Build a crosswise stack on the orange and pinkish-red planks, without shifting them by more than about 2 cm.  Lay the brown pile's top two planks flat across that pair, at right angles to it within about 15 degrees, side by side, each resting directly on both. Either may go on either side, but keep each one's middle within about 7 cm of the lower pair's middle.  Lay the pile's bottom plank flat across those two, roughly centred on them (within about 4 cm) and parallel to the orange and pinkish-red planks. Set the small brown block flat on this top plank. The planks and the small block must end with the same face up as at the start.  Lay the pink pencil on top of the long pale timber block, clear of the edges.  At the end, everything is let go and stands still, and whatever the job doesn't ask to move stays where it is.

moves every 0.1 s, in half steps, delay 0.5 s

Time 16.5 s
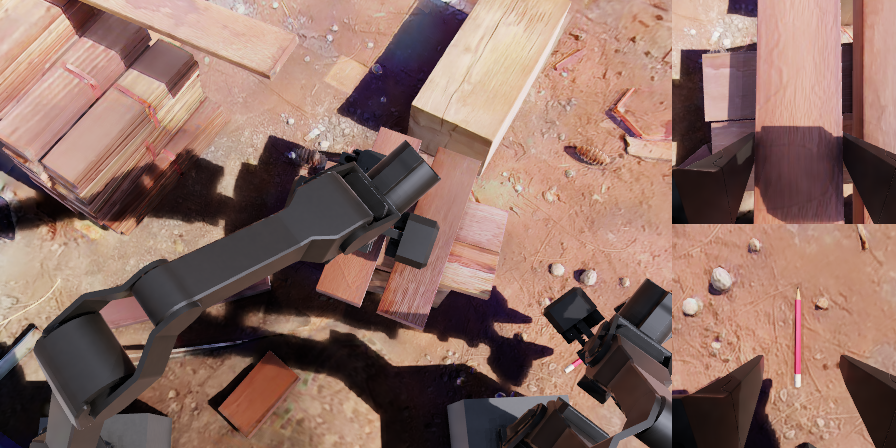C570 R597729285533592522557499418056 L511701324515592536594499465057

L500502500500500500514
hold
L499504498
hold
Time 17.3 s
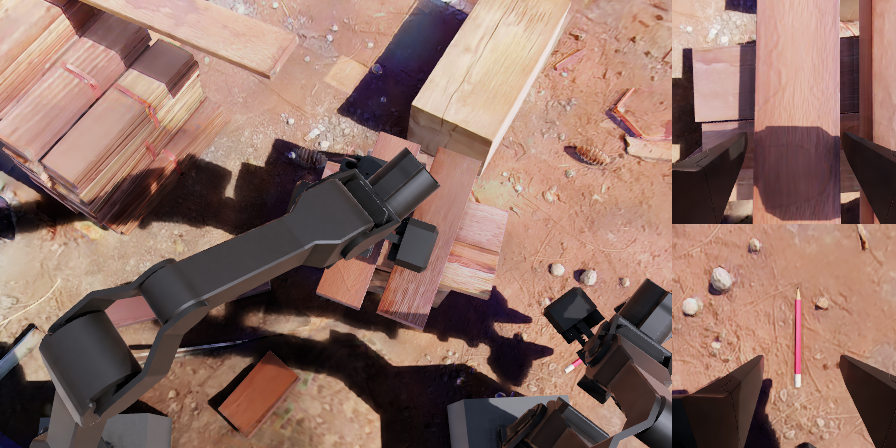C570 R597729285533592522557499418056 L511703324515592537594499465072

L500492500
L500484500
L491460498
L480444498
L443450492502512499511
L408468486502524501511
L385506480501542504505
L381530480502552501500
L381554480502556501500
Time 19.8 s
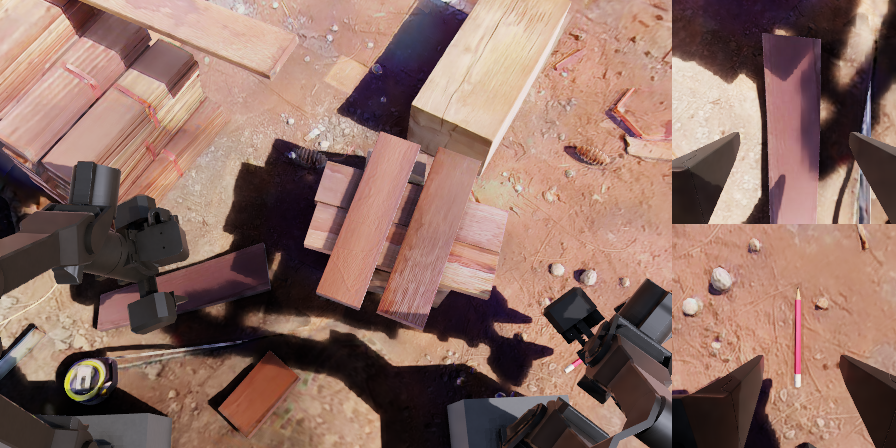C570 R597729285533592522557499418056 L443725312540591510527499404084

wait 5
L502514501
L503526503
L505560503495500504500
L507588502489500505500
L506584500491500505500
L504566505
L501540504
L500522500
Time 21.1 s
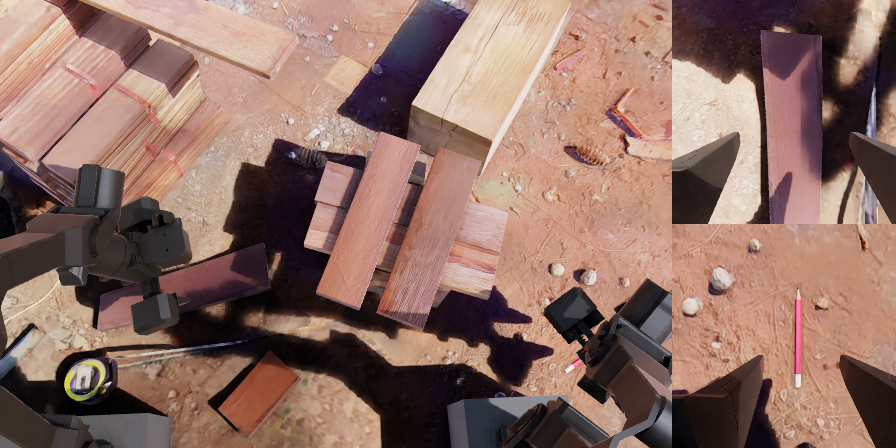C570 R597729285533592522557499418056 L443729313540591509526498403084

L501506502500500500461
L500502500500500500461
L500500500500500500476
L500500500500500500482
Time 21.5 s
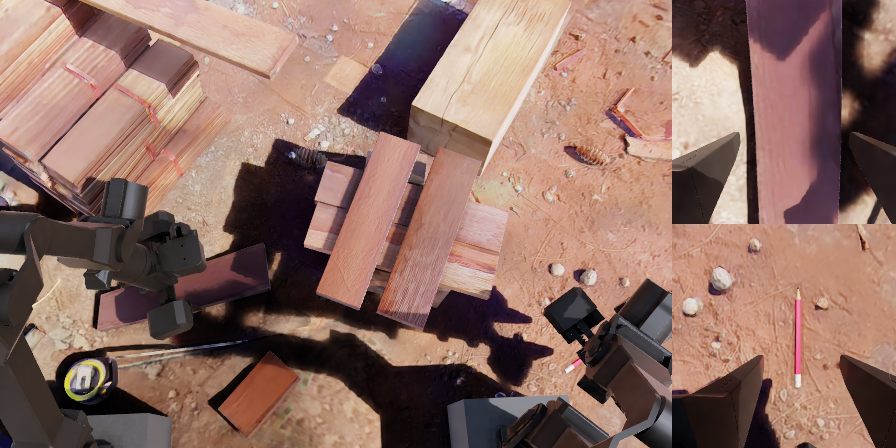C570 R597729285533592522557499418056 L444744313538593505526495404084

L501500502500500500482
L500500500500500500482
L501488502
L501478502
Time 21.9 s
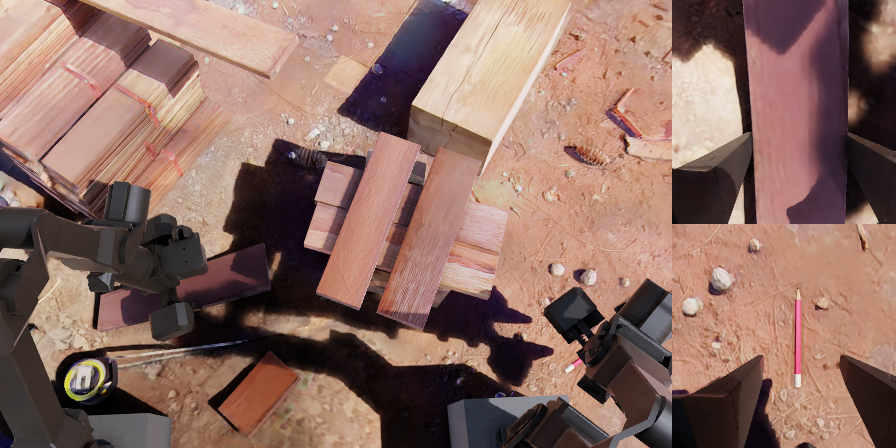C570 R597729285533592522557499418056 L444745312537593505526495404064

L501438504
L502404506502502499490
L509372503502512499490
L518358497502520501490
L538354495504524501490
L553360488502524501490
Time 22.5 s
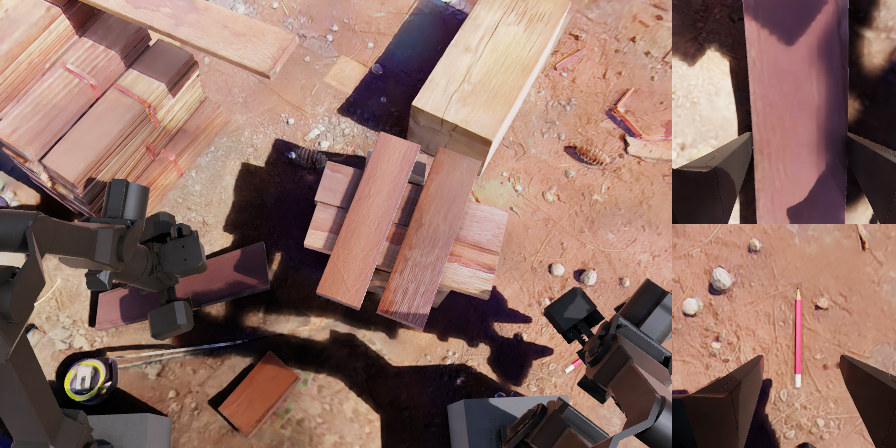C570 R597729285533592522557499418056 L444740313537593506526495403064

L583380490504524501490
L605398489504524501490
L628430495504524499490
L638452500504524501490
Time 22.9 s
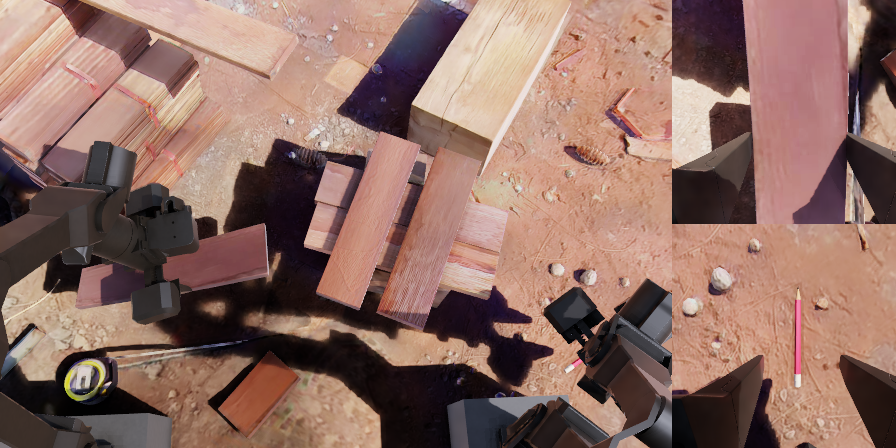C570 R597729285533592522557499418056 L447716313538593503517496402064

L647476508502524501490
L648484514502524501490
L649492522504522499490
L648496526504520499490
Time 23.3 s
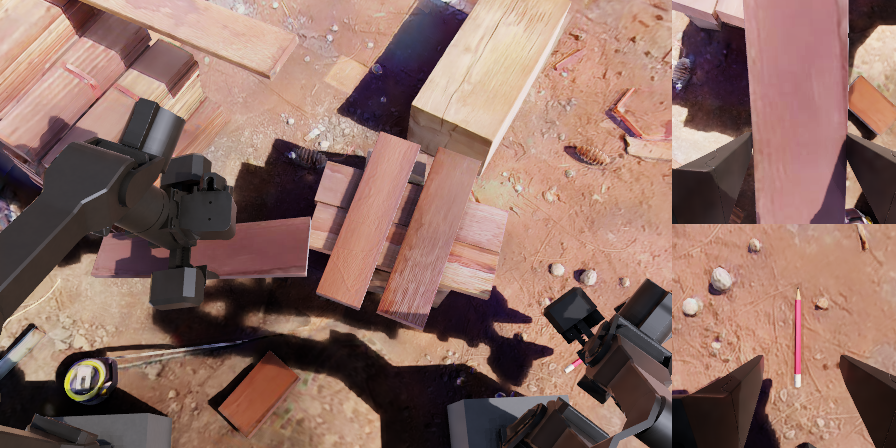C570 R597729285533592522557499418056 L465694312537593499500499400064

L631500527502512499490
L615502528
L575502519
L541502511
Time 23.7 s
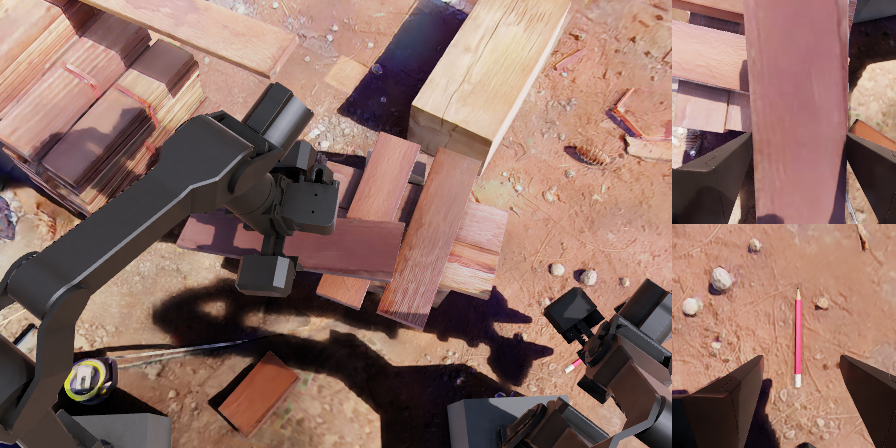C570 R597729285533592522557499418056 L494689314536593494483501401064

L516500504
L505496503
hold
hold
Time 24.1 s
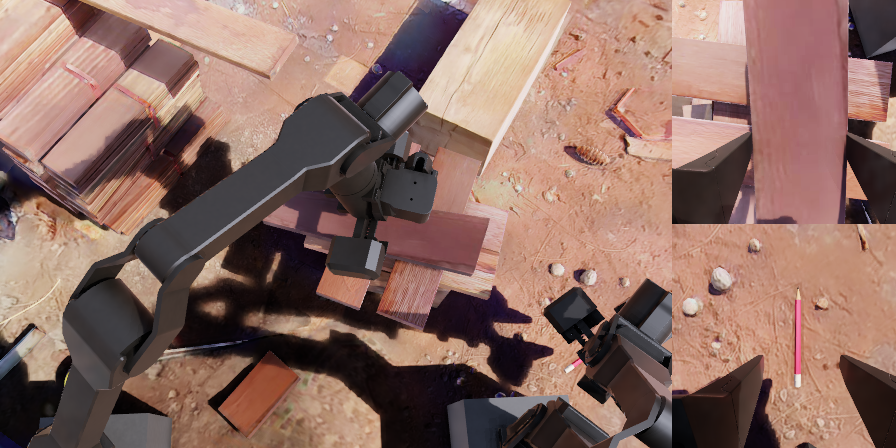C570 R597729285533592522557499418056 L519690318535593493476502403064

hold
L508502506502502499490
L515508514
L520516517503504497490
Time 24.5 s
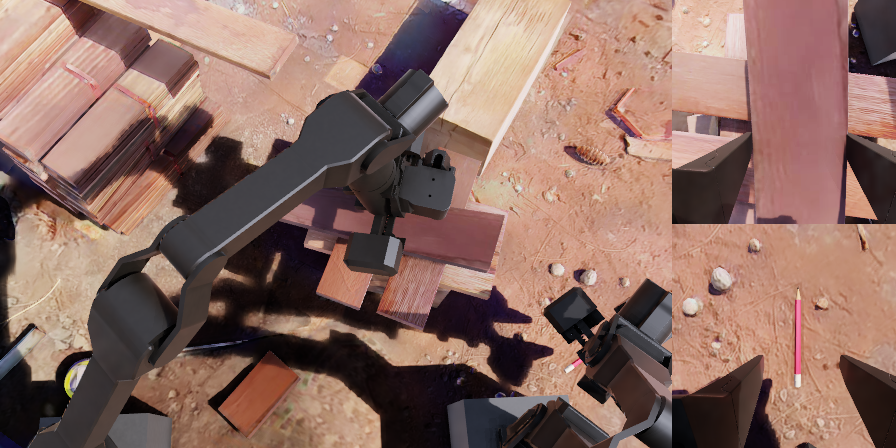C570 R597729285533592522557499418056 L522691319535593493476502403064

L520524517503506497490
L512522513501504498490
L510520505
L505512503
L502508499
L500506500500502500521
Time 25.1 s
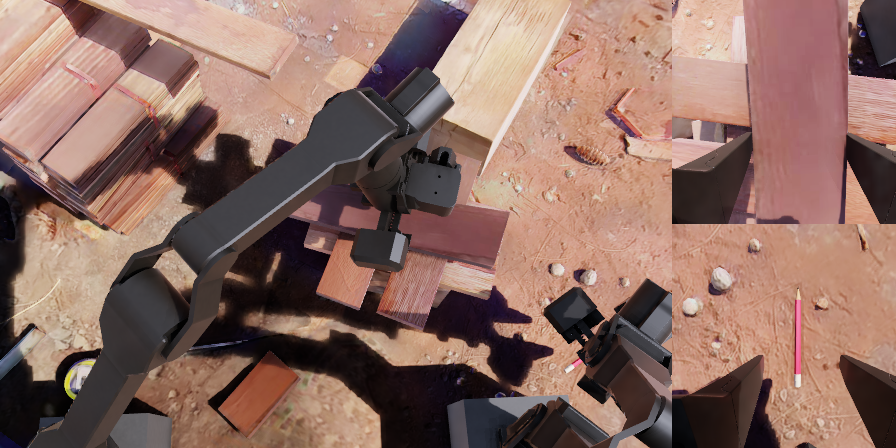C570 R597729285533592522557499418056 L525693322536593494474503403064

L501502502500500500521
L500500500499500498517
hold
hold
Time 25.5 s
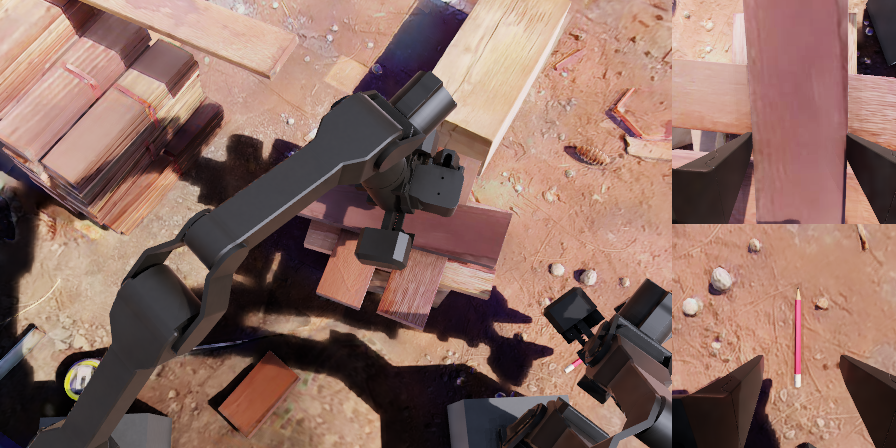C570 R597729285533592522557499418056 L526697323537593493473504404064

hold
hold
hold
hold
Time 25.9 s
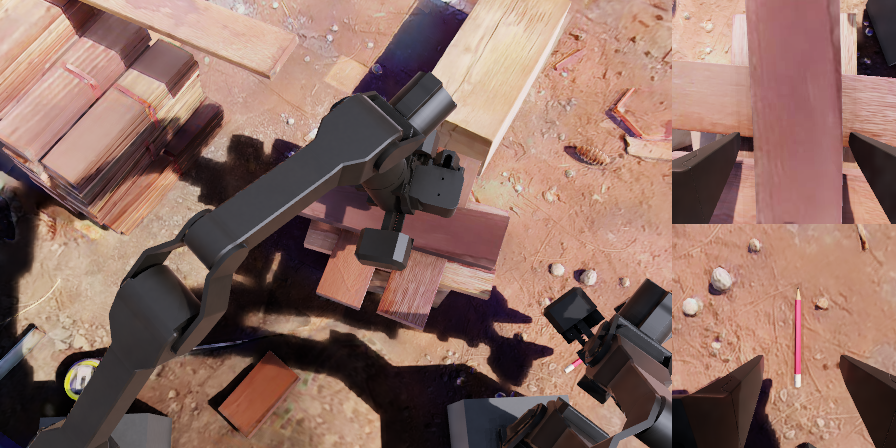C570 R597729285533592522557499418056 L527697323537593493473504404083

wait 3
L501490502
L501480502
L493462492
L484448482
L453450456498488501500
L429456432498476501500
L414490415494460500500
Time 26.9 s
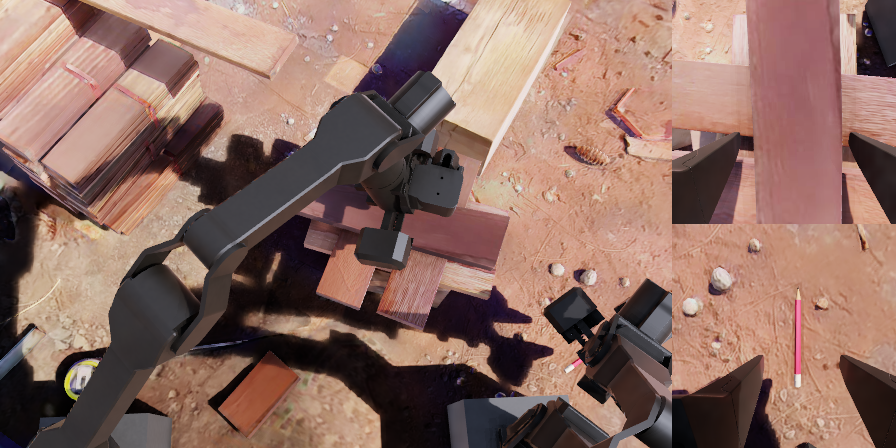C570 R597729285533592522557499418056 L527696323537593493473504404083

L411514412491450498500
L411542414489444499500
L415554419491442497500
L420566422491442497500
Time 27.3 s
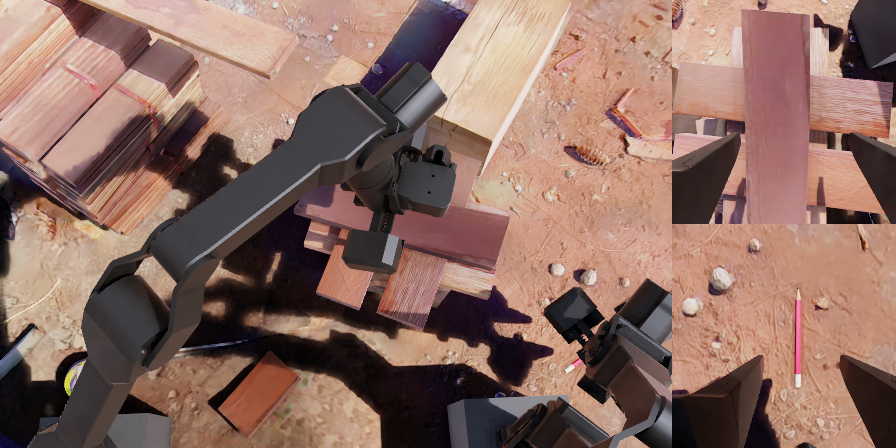C570 R597729285533592522557499418056 L520686317537593494477503403083

L423572425490444495500
L426576428492444494500
L427580430494444494500
L429586430494444494500
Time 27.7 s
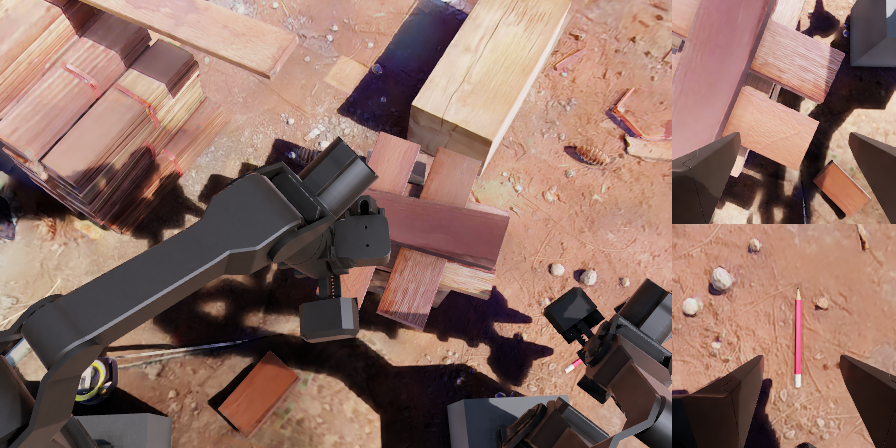C570 R597729285533592522557499418056 L500691298538592504517498401083

L430588433495446491500
L436582440496462493500
L445574448499476496500
L465548467499490498500
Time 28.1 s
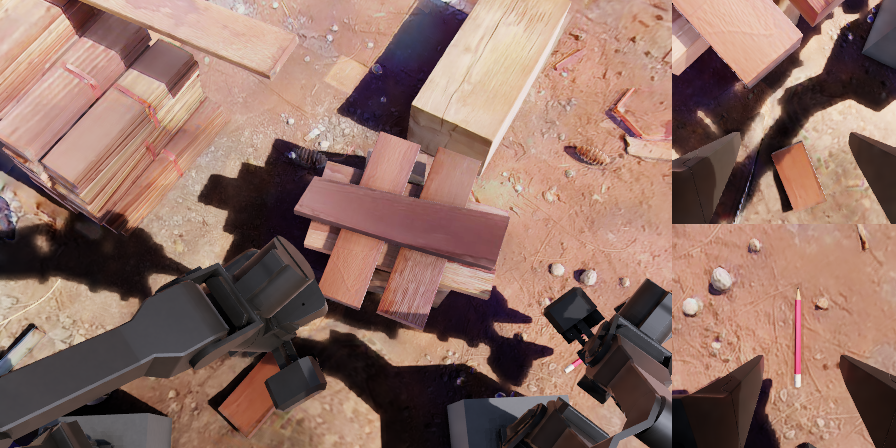C570 R597729285533592522557499418056 L487703285538591514549493413083

L480528481
L494508495
L499502496
hold
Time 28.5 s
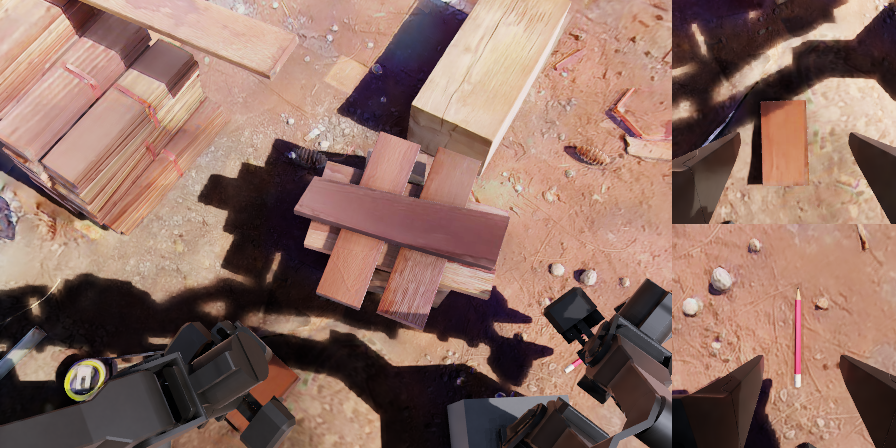C570 R597729285533592522557499418056 L473720272536590524573488433083

hold
hold
hold
L504510505
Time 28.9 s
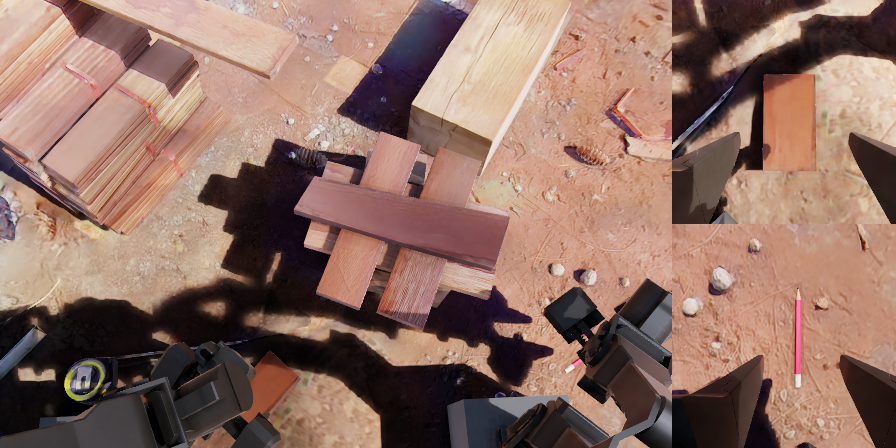C570 R597729285533592522557499418056 L469725268536590525575488435083

L505520511
L513546515497500497500
L518570518492500494500
L518566511494500495500
L511554503
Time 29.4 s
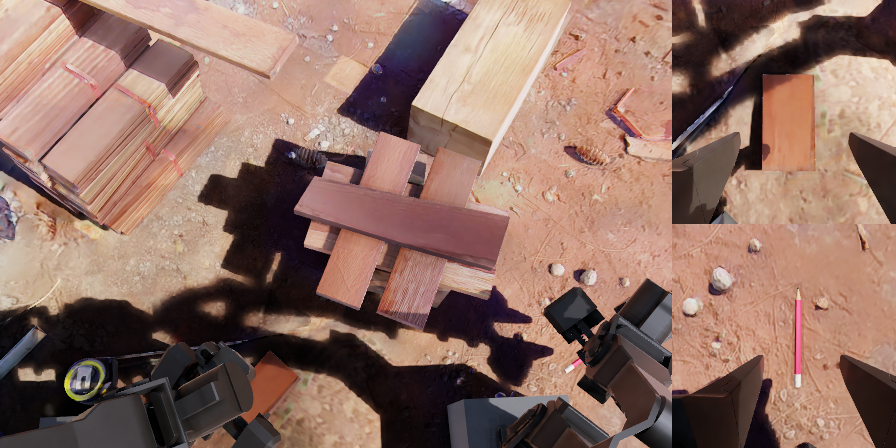C570 R597729285533592522557499418056 L469725268536590525575488435083

L506532498
L502518499
L502506499499500498460
L501500502499500498460
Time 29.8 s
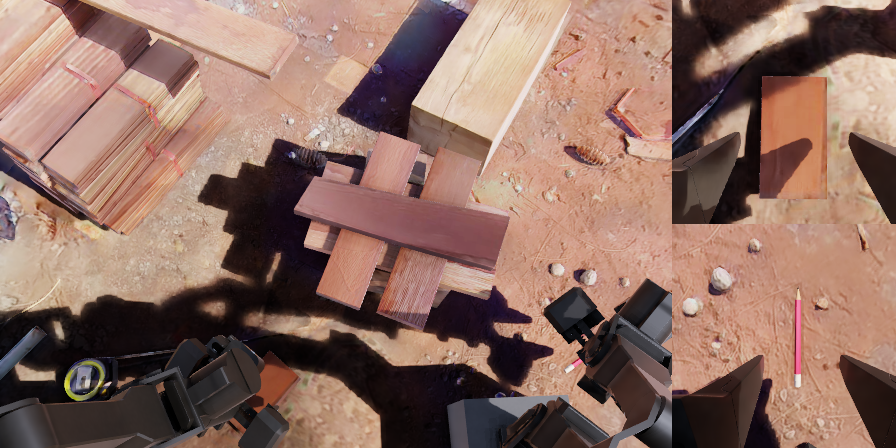C570 R597729285533592522557499418056 L472735271538590522575484436083

L498500501500500500471
L499500498500500500483
L502500499500500500483
L500500500500500500483
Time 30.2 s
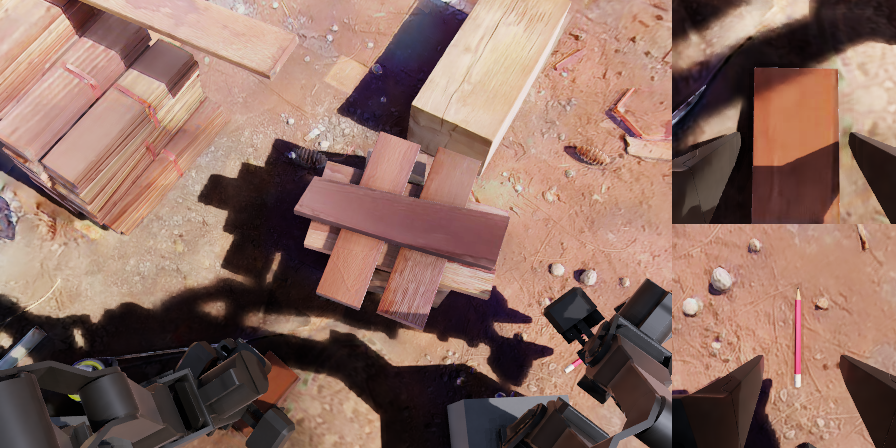C570 R597729285533592522557499418056 L473741271538590522575484436068

hold
L500490500
L500482500
L501448502501504502490
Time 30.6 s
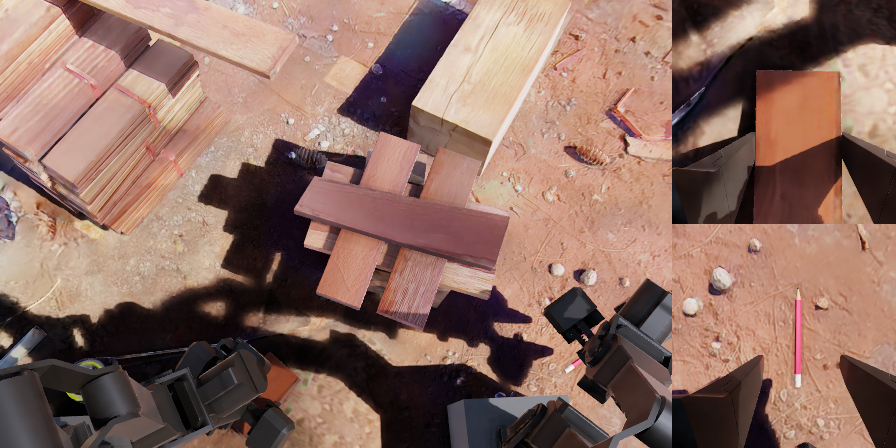C570 R597729285533592522557499418056 L473741271538590522575483436058

L506416506501508502490
L507392510502522506490
L516376518504536505490
L526372530506548505490
L529376535506552505490
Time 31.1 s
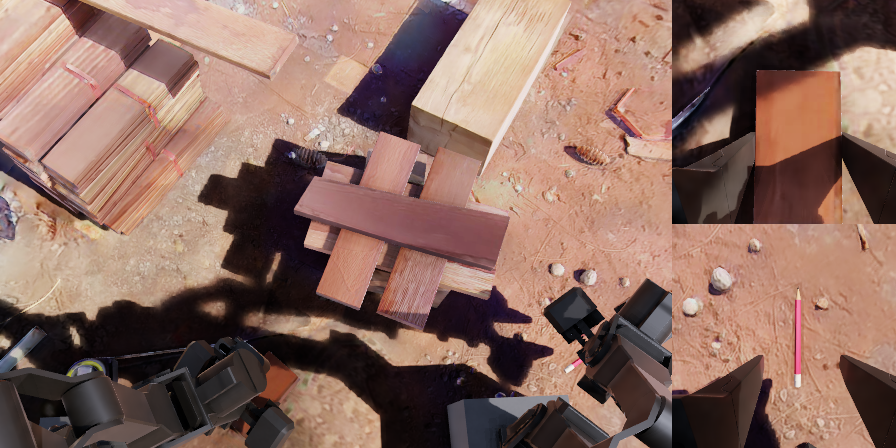C570 R597729285533592522557499418056 L474737272539589522575483436058

L538386549507552504490
L544394556508554506490
L555408571508554506490
L562420580509552503490
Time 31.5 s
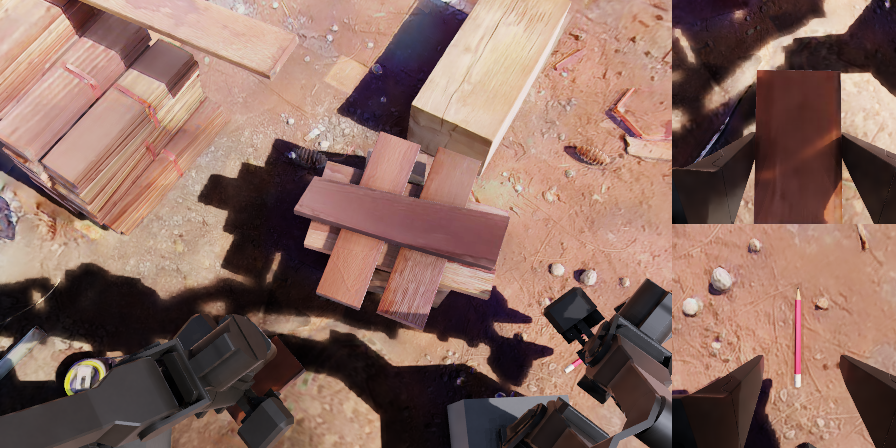C570 R597729285533592522557499418056 L476716275539591516563486424058

L569440590509552502490
L573454595509552502490
L576476600509552502490
L579488602508550500490
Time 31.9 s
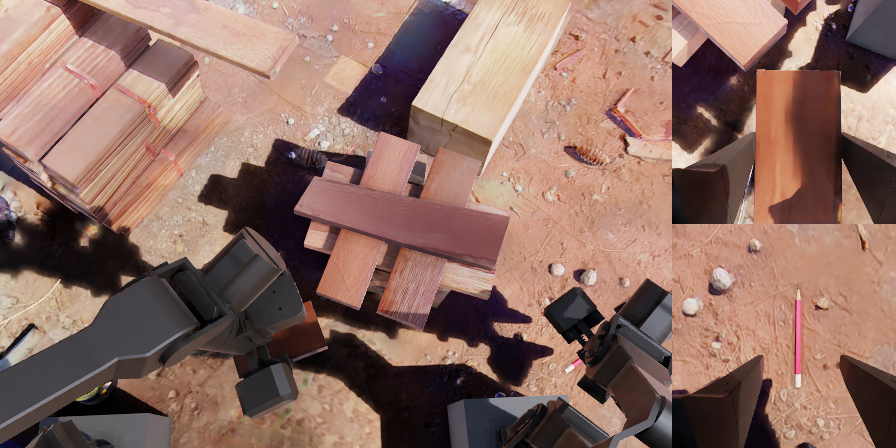C570 R597729285533592522557499418056 L484694285540592505532491406058

L571504591506534500490
L564512581504520499490
L540514550500508500490
L521510527
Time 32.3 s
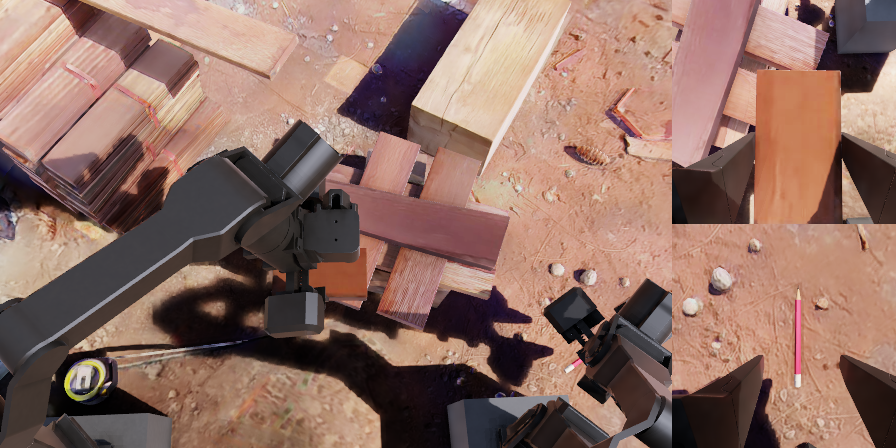C570 R597729285533592522557499418056 L499683304538592495496496400058

L505504509
hold
hold
hold
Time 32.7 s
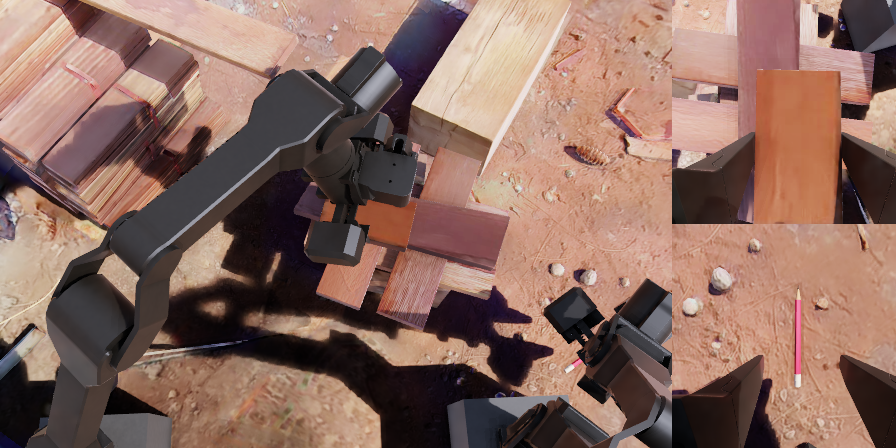C570 R597729285533592522557499418056 L512685321537592489475499403058

L507506504
L516510510
L521522515499498498490
L524530518
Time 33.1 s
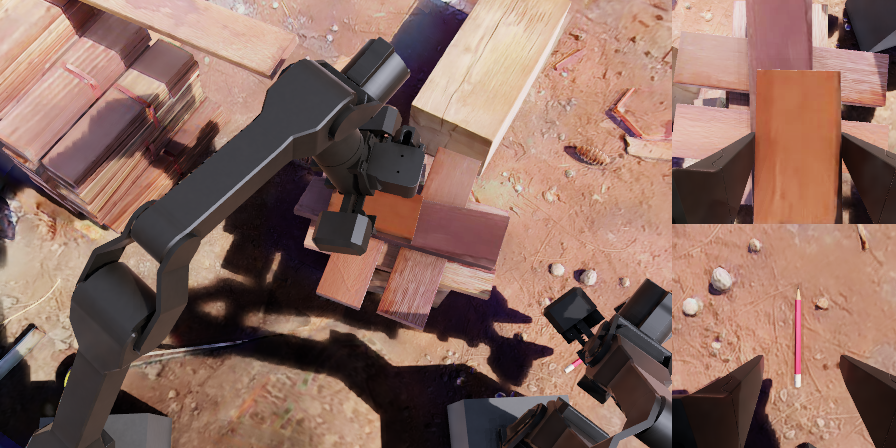C570 R597729285533592522557499418056 L514686323537592489474499404058

L518530511
L508522506
L502512501
L500510500
L500506500499500498529
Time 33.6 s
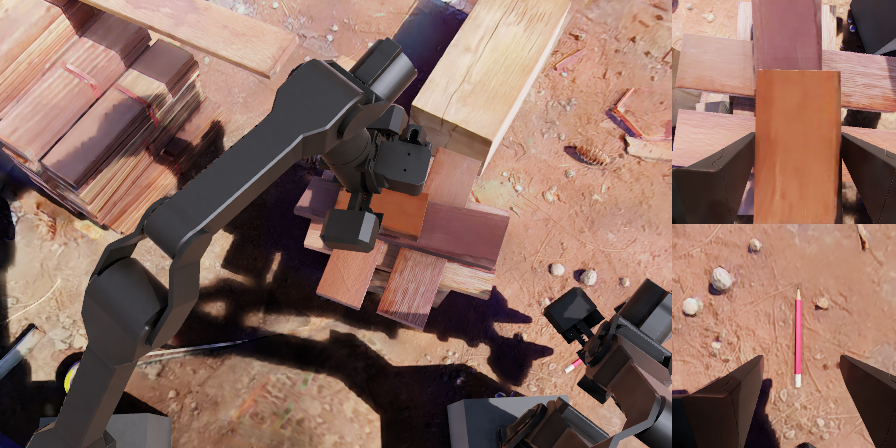C570 R597729285533592522557499418056 L517690326537592489475499403058

L500504500499500498529
L500502500500500500523
hold
hold
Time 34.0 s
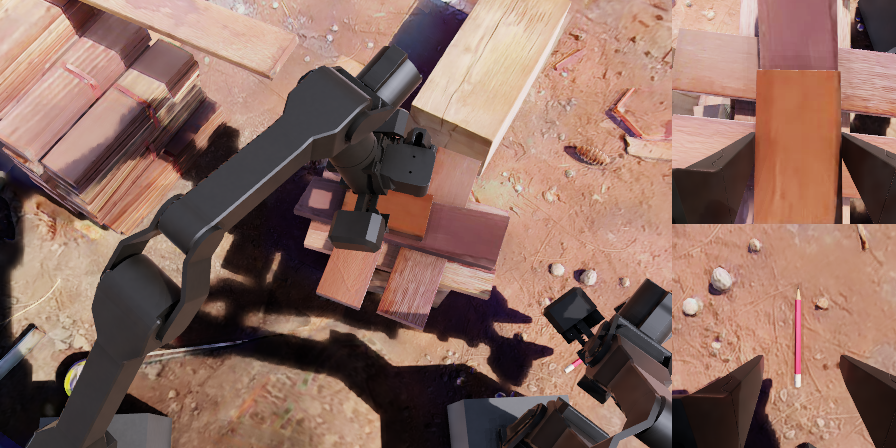C570 R597729285533592522557499418056 L518693326537592489474499403058

hold
hold
R505516503501500502466 L500490500
R512530505501502502466 L500480500
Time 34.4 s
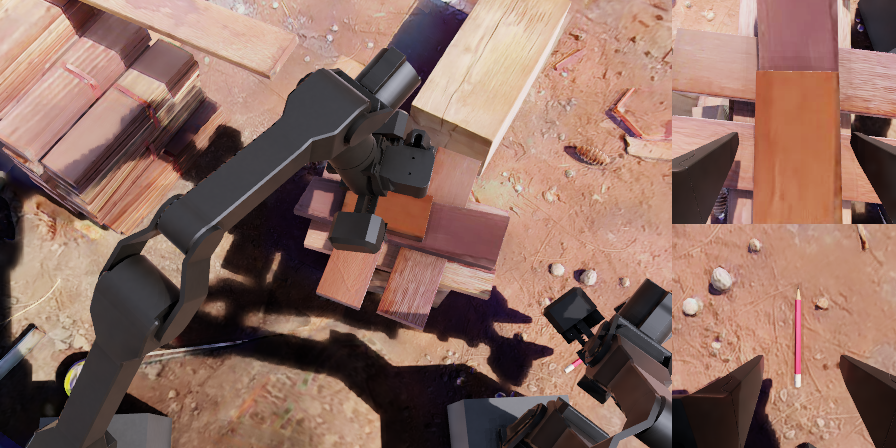C570 R597729285533592522557499418056 L518694326538592489474499403086

R515552508501502502479 L495464497
R513570509499502502500 L491458492
R507560504498500501506 L462462465
R505542503 L435472442
R502524499 L421488432
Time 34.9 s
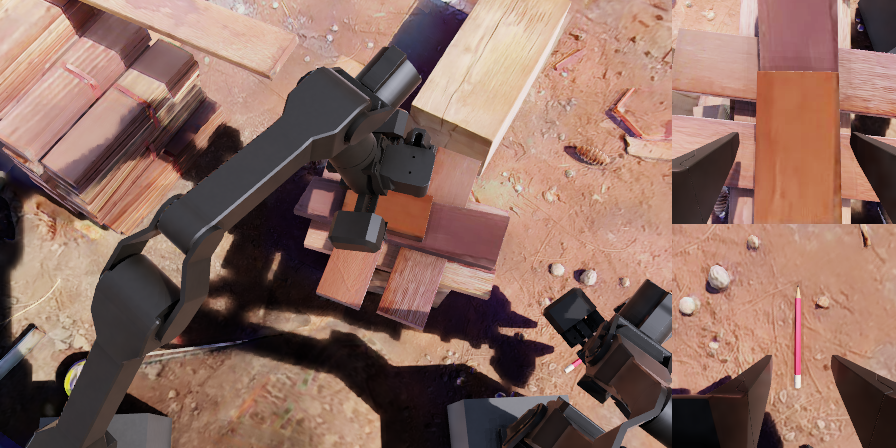C570 R598731286532592522557500418022 L518692326538592489474499403085

R502514501 L420492430
R500506500500500500479 L445496450
R500500500500500500479 L470498471
R500498500500500500492 L491500490
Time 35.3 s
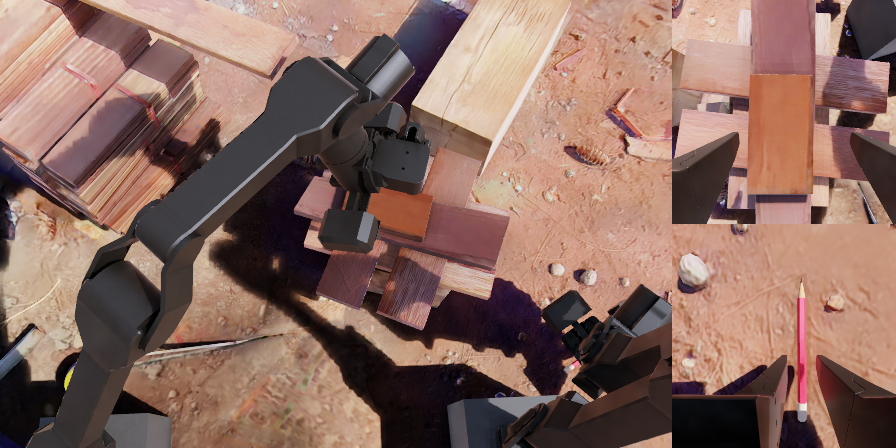C570 R599742287532592521556500417021 L514685322538592489475499403085

L497500497
hold
hold
hold
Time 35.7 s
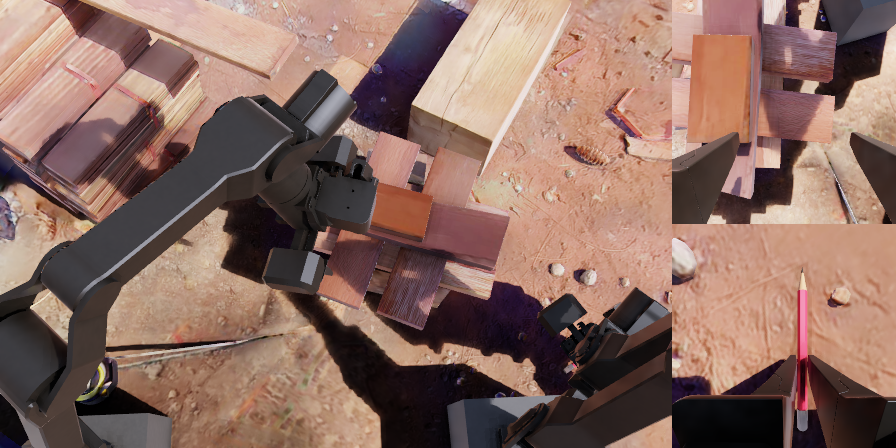C570 R599745287532592521556500417006 L500683311538592489475499403085

R501490502
R499480502
R494448516
R490420528
R482396545500494500496
R478382557500488500496
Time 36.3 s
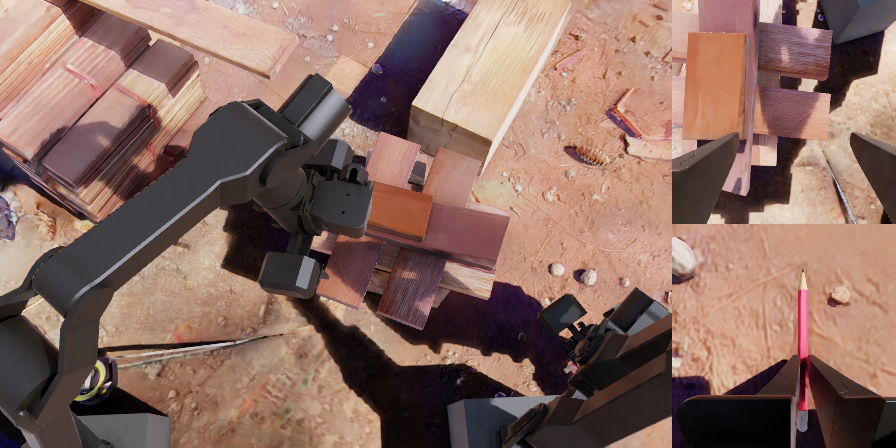C570 R599744287532592521556500417004 L500683310538592489475499403085

R474380573502482499496
R470384580502478499496
R466396594501476498496
R460406602501476498496
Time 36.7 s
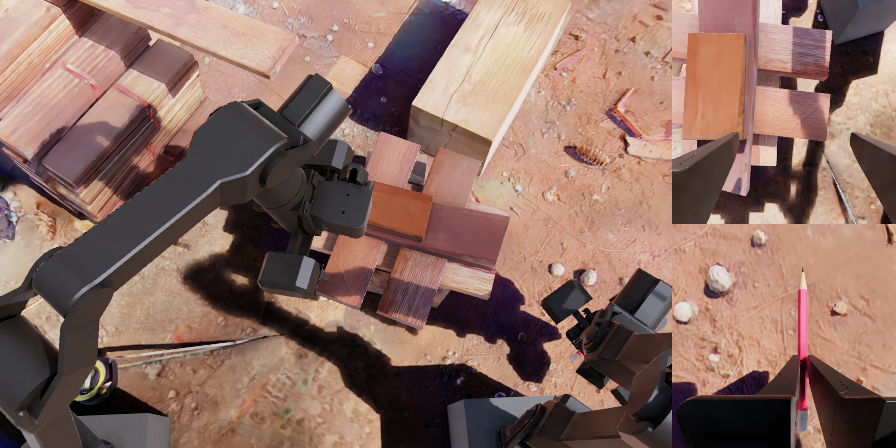C570 R597730292531593522558500418004 L500683310538592489475499403085

R456424611500478500496
R454436618500478500496
R450456626502478499496
R450468630502478499496
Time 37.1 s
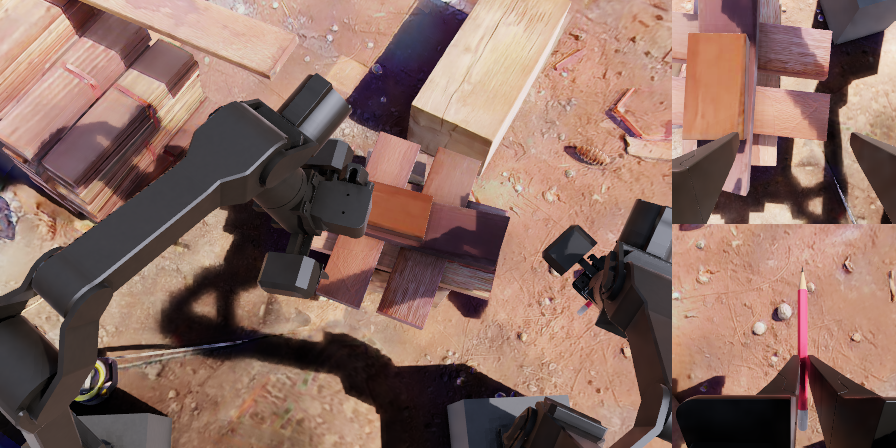C570 R592710306529592526568500427004 L500683310538592489475499403085

R450486632500478500496
R448496633500478500496
R448514631500478500496
R448518633502476499496
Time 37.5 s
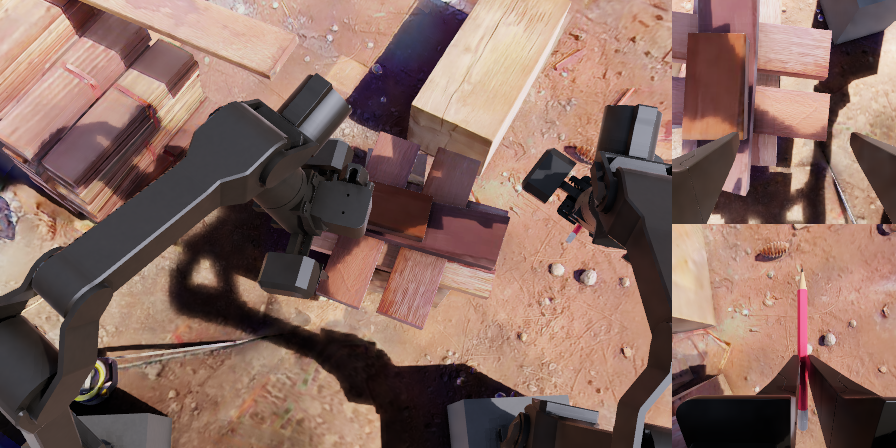C570 R582694332524592531580500440004 L500683310538592489475499403085

R448528631502478499496
R449534628500480500496
R457534613500488500496
R463530599
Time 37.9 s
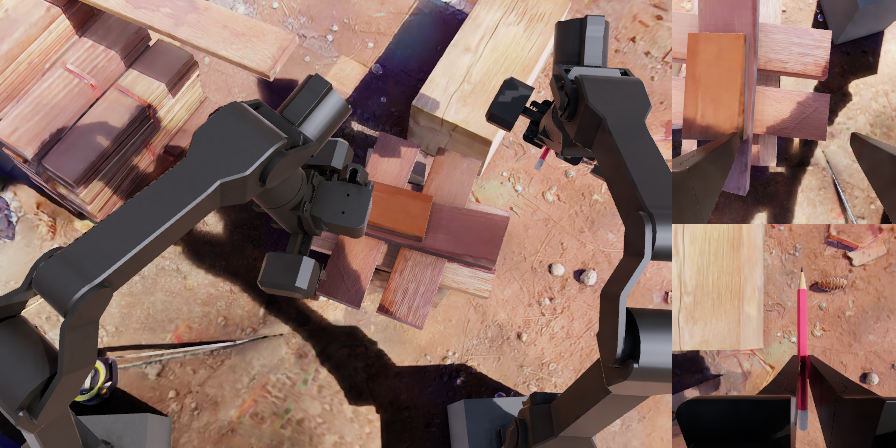C570 R572694359519592535588500453004 L500683310538592489475499403085

R475518562
R487508533
R495504512
R499500504
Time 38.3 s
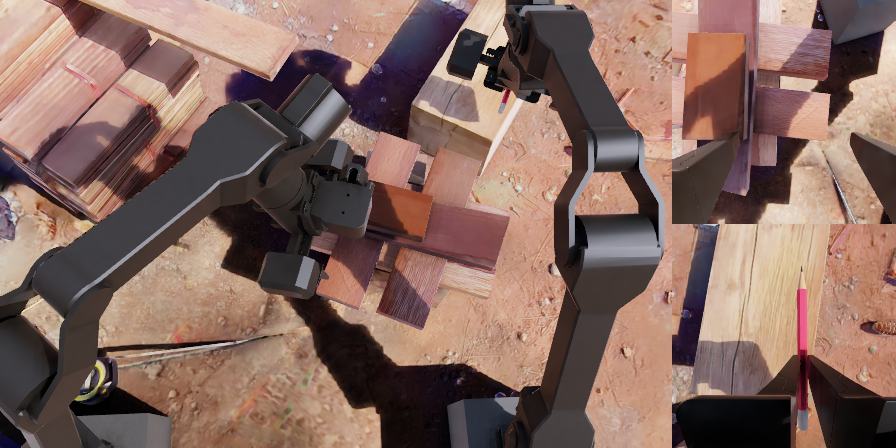C570 R563700381514592537593500464004 L500683310538592489475499403085

hold
hold
hold
hold
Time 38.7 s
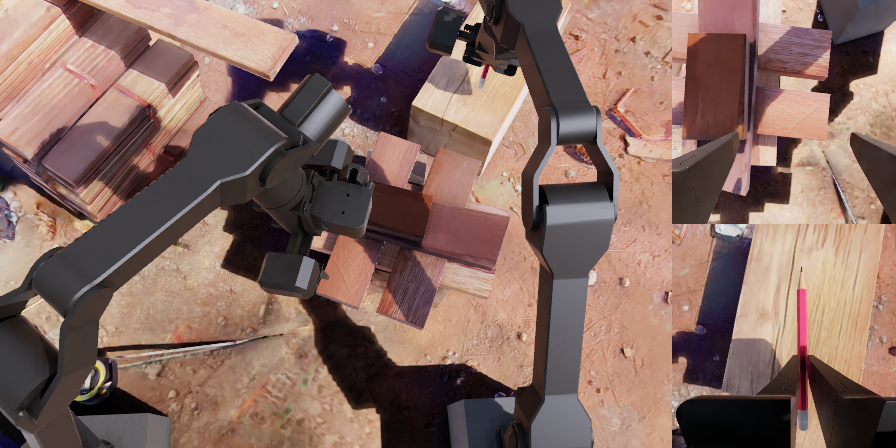C570 R559704392514592537594500466004 L500683310538592489475499403085

R502514499
R500530500
R502538499
R502534499
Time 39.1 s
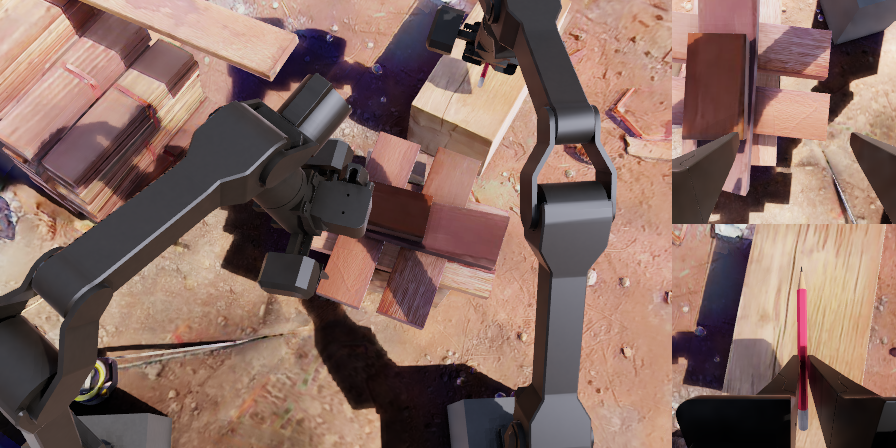C570 R558704392514592537594500466004 L500683310538592489475499403085

R500522500
R499514498
R498506501500500500524
R498504501500500500524
R500500500500500500521
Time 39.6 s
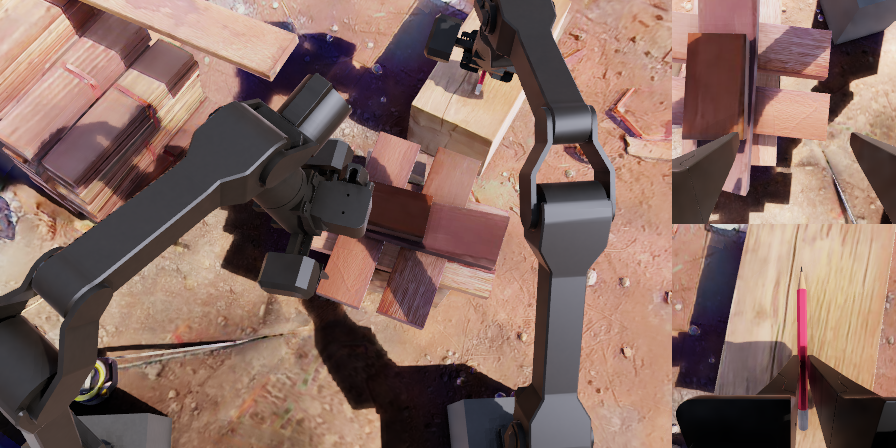C570 R559710392514592537594500465004 L500683310538592489475499403085

hold
hold
hold
hold
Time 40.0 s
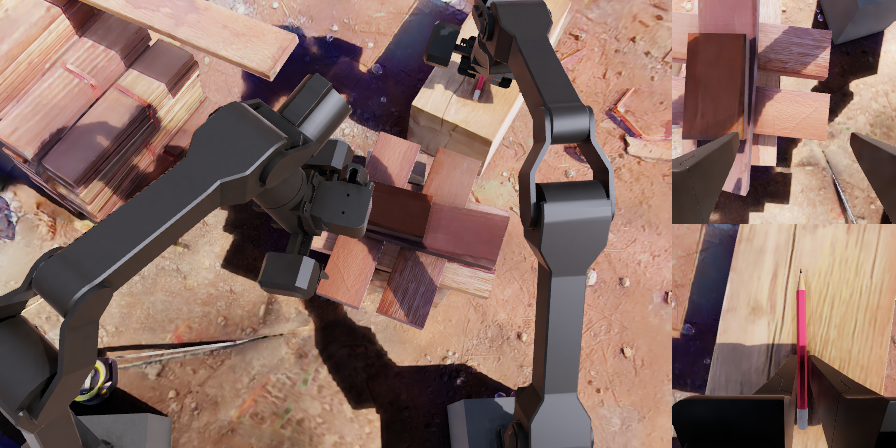C570 R559712392514592537594499465029 L500683310538592489475499403085

hold
hold
hold
hold
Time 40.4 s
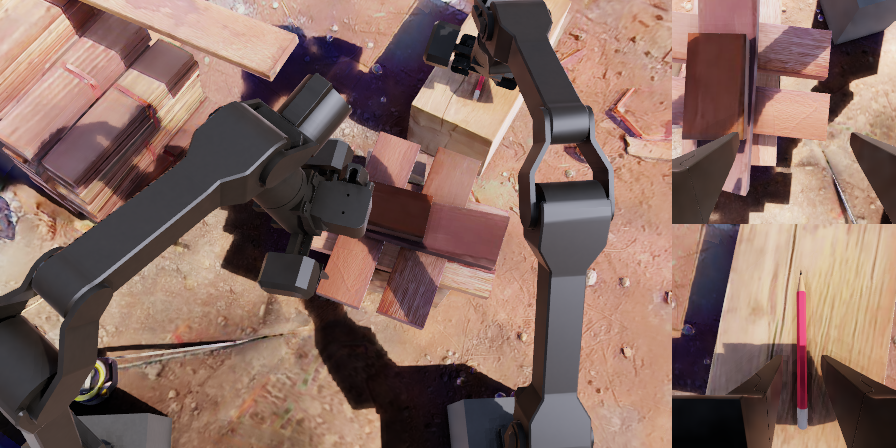C570 R559713392514592537594499465028 L500683310538592489475499403085

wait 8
R500492500
R500482500
R500452494
R500426487
R500424446502500499540
R501436408502498499540
R501464393500498500540
R503480399500500500522
R501490433500500500509
